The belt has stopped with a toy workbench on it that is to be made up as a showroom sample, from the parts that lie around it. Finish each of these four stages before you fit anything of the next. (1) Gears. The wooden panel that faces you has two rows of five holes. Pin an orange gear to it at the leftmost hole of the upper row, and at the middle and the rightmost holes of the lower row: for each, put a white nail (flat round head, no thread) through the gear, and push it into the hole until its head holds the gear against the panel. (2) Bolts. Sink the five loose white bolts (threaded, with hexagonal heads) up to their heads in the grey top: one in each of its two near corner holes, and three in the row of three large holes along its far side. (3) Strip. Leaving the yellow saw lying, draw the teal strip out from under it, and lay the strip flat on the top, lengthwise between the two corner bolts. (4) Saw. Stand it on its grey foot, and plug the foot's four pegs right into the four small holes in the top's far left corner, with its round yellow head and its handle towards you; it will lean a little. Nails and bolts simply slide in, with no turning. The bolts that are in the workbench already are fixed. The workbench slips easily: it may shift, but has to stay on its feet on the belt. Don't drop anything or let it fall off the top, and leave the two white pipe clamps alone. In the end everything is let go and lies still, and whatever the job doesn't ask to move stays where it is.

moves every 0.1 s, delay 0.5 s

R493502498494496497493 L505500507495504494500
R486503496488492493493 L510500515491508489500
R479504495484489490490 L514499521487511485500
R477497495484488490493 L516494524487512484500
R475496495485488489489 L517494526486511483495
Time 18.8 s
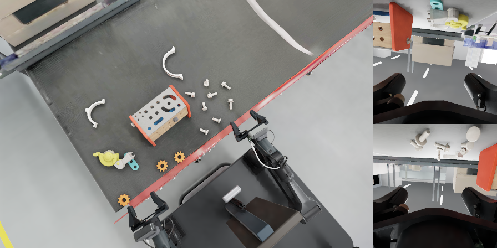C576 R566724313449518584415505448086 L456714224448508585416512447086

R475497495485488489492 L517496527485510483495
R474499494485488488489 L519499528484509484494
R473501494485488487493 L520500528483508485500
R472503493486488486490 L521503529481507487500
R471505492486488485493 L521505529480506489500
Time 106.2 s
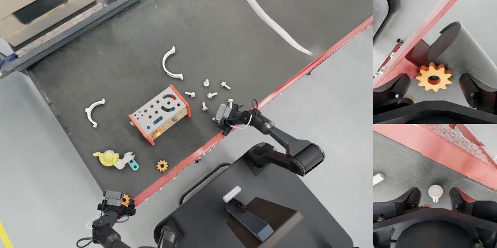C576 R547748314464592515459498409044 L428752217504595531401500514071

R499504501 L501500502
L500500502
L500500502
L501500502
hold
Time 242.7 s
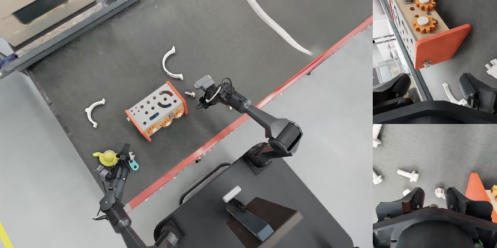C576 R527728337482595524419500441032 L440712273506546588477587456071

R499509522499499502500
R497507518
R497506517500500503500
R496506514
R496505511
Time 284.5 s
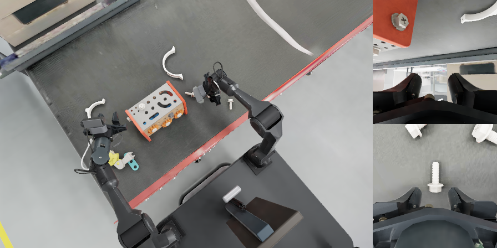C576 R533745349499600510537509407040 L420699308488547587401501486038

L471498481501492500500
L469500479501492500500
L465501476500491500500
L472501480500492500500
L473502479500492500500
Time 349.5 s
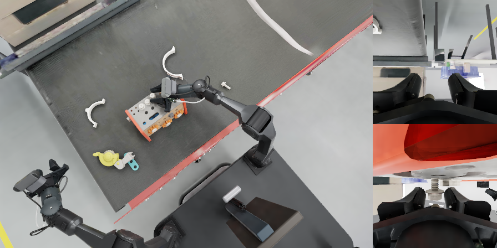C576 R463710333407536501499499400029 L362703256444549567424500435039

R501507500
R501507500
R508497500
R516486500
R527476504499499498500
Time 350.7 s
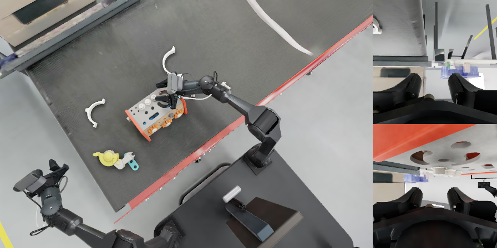C576 R471703335407538502498500400039 L362703256444549567424500435039

R528507518499505491500
R528510519498506491500
R531513521498508490500
R537516525498509487500
R528513521498508491500
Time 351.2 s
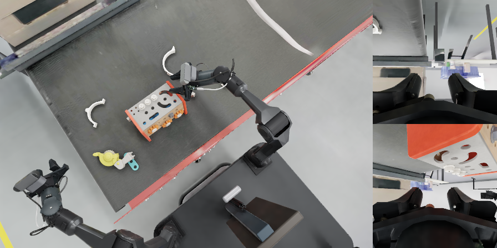C576 R487698342413549504495500400039 L362703256444549567424500435039

R528516520498508490505
R531519521498509490505
R536522523497510488500
R528518520498508491500
R529521518497508490500
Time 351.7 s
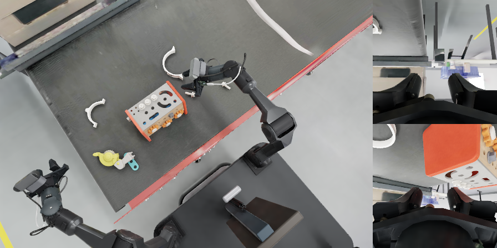C576 R500701347422562508489499401039 L362703256444549567424500435039

R531524519497509489500
R537528521497510487500
R529524518497509490500
R530527516497509490500
R532530516496509489500
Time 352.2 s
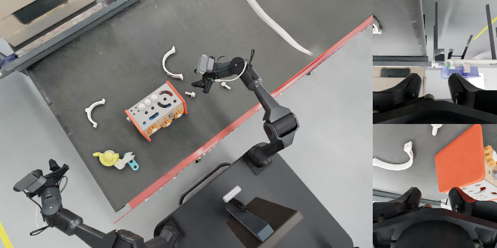C576 R512706353431571513480498402043 L362703256444549567424500435039

R538534518495510487500
R530528515497508490500
R531532514496508490505
R533536514495508489500
R539540516494509487500
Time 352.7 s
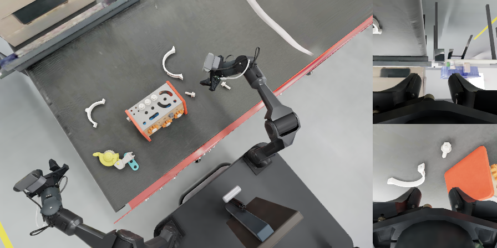C576 R523712357442580516471498404043 L362703256444549567424500435039

R531534513495507489500
R532536511495507488500
R534538510495507488500
R538541510494507487500
R533536509495506489500
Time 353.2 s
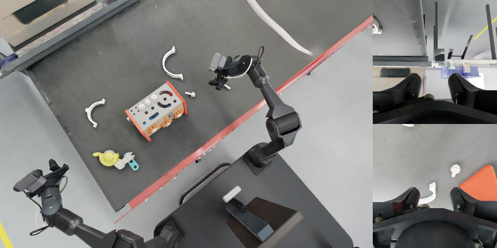C576 R535718360453587517462498407047 L362703256444549567424500435039

R529533508496505490500
R526530506496505491500
R525529506497504491500
R523528506497504491500
R521526507498503492500
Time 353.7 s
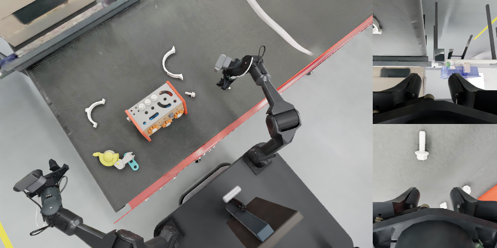C576 R546727363465592515455498411048 L362703256444549567424500435039

R518524506498503493500
R517523506498502493500
R517522505498502493500
R517522505498502493500
R517521505498502494500
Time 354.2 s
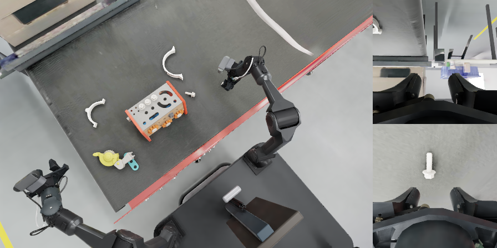C576 R553733363472595513451497413048 L362703256444549567424500435039

R515520505498501494500
R512518504499501495500
R511517504499501495500
R510516504499501495500
R510515504499500495500
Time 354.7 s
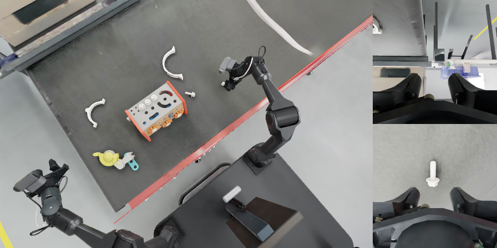C576 R556736363476596512449498414048 L362703256444549567424500435039

R510515504499500495500
R509515504499500496500
R509515504499500496500
R509515504499500496500
R509515504499500496500
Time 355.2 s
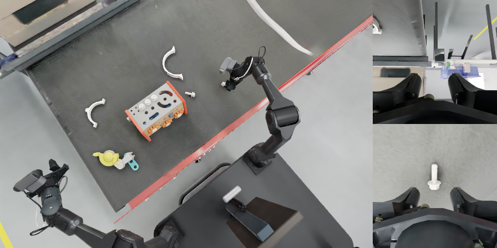C576 R557737363477597511448498415048 L362703256444549567424500435039

R509515504499500496500
R509515504499500496500
R509515504499500496500
R508512503500500496500
R506508501500500497500
R503503500
R502501500
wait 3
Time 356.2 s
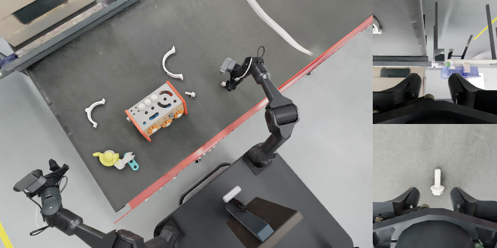C576 R559740364479597511447498415048 L362703256444549567424500435039

hold
hold
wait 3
R490506503
R482511505500501500500
R479512506
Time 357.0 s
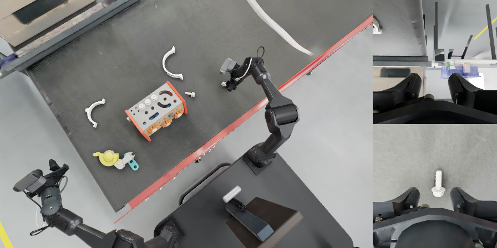C576 R559740364480597511448499415048 L362703256444549567424500435039

R482511506
R488510506
R492509505
R493508504
R495506503
R495506501
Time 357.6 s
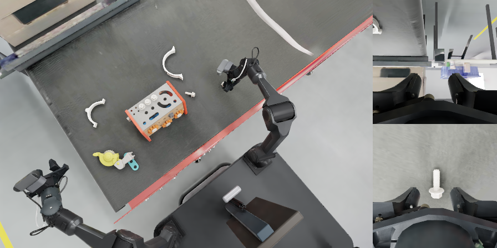C576 R556745365481598510446498416048 L362703256444549567424500435039

R495506501
R495507501
R495507501
R495504501
R496501500
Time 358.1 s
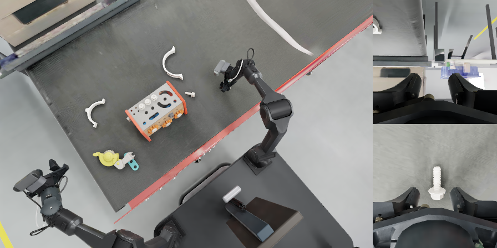C576 R554749367481598511446499416048 L362703256444549567424500435039

R496499500
R496498499
R496498500
R496498500
R496498500
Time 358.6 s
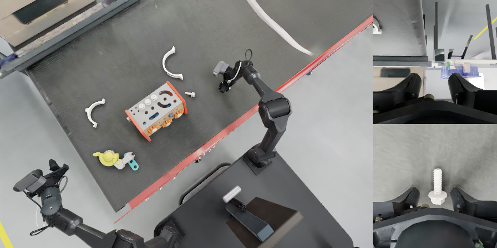C576 R553752367481598511446499416048 L362703256444549567424500435039

R496498500
R496498500
R497498500
R498498500
R499498500
R499498500
R499498500
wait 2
R499499500501501500460
R500499500501501500460
R500499500500501500466
R501498500500500500472
R500498500500500500472
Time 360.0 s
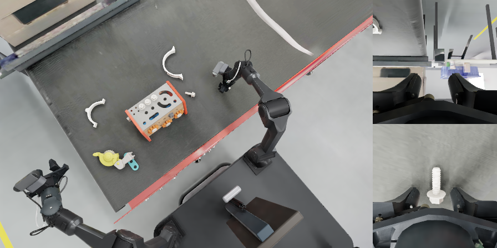C576 R552752367481598511446499416048 L362703256444549567424500435039

R500499500500500500472
R502486500501501501490
R503474499
R493468506506502505490
R482468515510502509490
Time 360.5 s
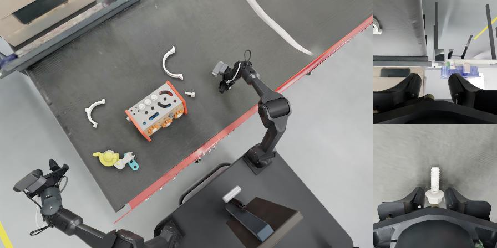C576 R552752367481598511446499416029 L362703256444549567424500435039

R472471520513502512490
R465473523515502513490
R466474521515501512490
R458468521517500514490
R451461521520500516490
R444453518521500517490
R441448515521500518490
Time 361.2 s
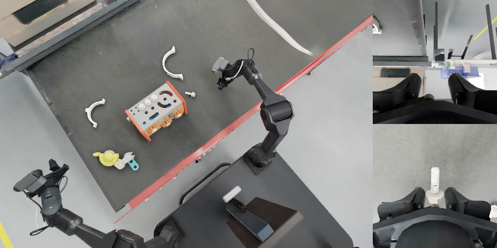C576 R547743370473594520444502417029 L362703256444549567424500435039

R441446508520500518490
R441443505520500519490
R442441500520499519490
R444439496519499520490
R446439490518500520490
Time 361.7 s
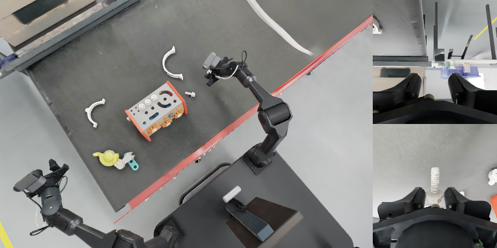C576 R528734375457582537444508417029 L362703256444549567424500435039

R447438486517500520490
R455444485514501518490
R463450485512501515490
R469453486511502514490
R480459494509502512490
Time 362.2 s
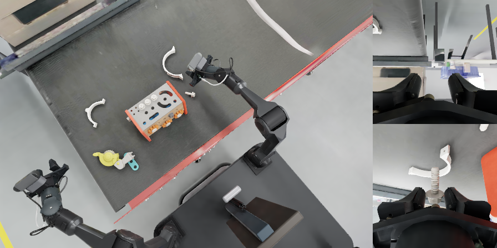C576 R504719372439563548446512417029 L362703256444549567424500435039

R482459492509502512490
R480458488510502513490
R476455484510502514490
R483461488509502511490
R484464486507502511490
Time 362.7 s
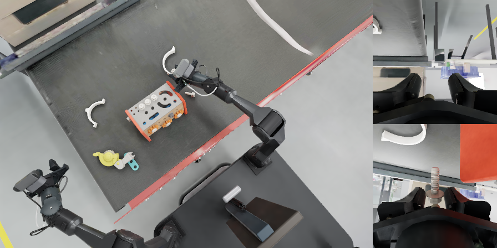C576 R485708362428547551447511416029 L362703256444549567424500435039

R483464483507502511490
R480462478507502513490
R486466484507502510490
R487468482506503510490
R487469479506503511490
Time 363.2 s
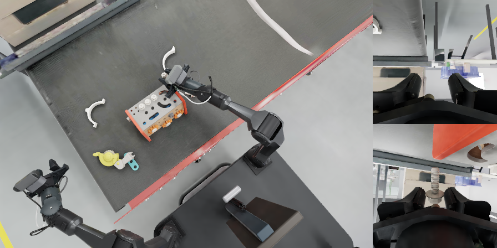C576 R476702354423537551448509415029 L362703256444549567424500435039

R485469475506503511490
R490472481506502509490
R491473479505502509490
R490475476505502509490
R488475471505502510490
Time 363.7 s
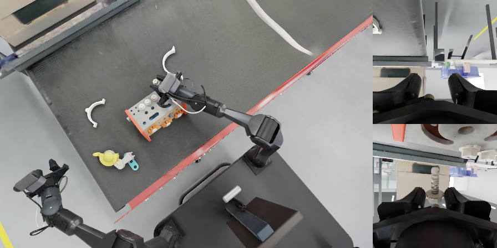C576 R467697344419529551449506414029 L362703256444549567424500435039

R492476479504502508490
R493480478504502507490
R493484475504502507490
R491485469505502507490
R493485477505502506490
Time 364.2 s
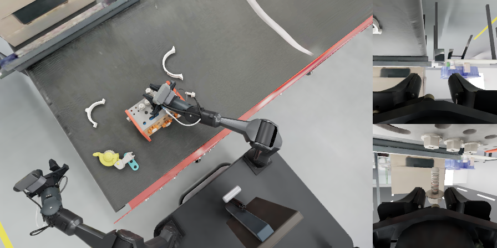C576 R460695331416523550449503414029 L362703256444549567424500435039

R495489478504502505490
R496492479505502504490
R496493480505502504490
R496492480505501504490
R497490487505501504490
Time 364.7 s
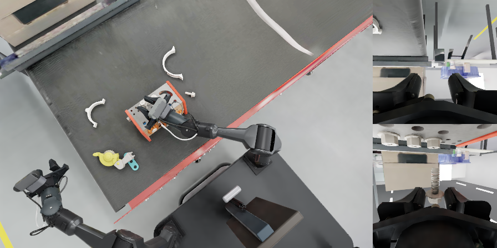C576 R456693317414518548451499413029 L362703256444549567424500435039

R499492494506502504490
R499494499506502504490
R500496502506502504490
R499494502506501504490
R499492501507501504490
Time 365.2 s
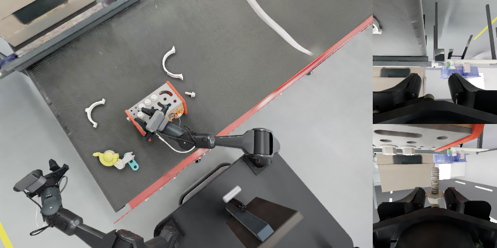C576 R453696306414518548451497413029 L362703256444549567424500435039

R499490501507501504490
R499490501507501504490
R499489501507501504490
R499486502507501504490
R499483503508501504490
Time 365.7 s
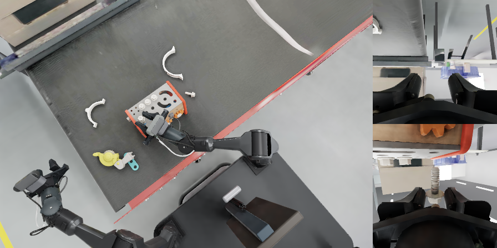C576 R454700304414518548450496413029 L362703256444549567424500435039

R499482503508501504490
R499482504508501504490
R499482504507500504490
R499482504507500504490
R499482503507500504490
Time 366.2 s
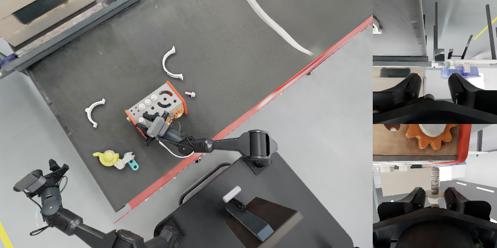C576 R454703304415519549450496414029 L362703256444549567424500435039

R499482502507500504490
R499482502507500504490
R499482502507500504490
R499482503507501504490
R499481503507501504490
R499481503507501504490
R499481504507501505490
R499482504507501505490
R499482504507501504490
R499482504507501504490
R499482504507501504490
R499483504507501504490
R499483504507501504490
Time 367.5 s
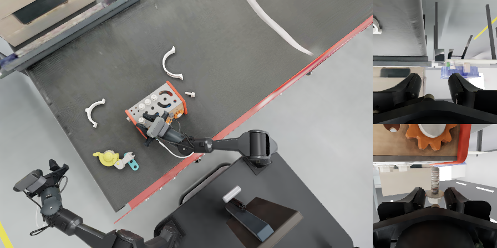C576 R454703303415519548450496414029 L362703256444549567424500435039

R499483504507501504490
R499483504507501504490
R499483504507501504490
R499485503506501504490
R499488502504500503490
R499491501502500502490
R499493501
R499494500
R500494500
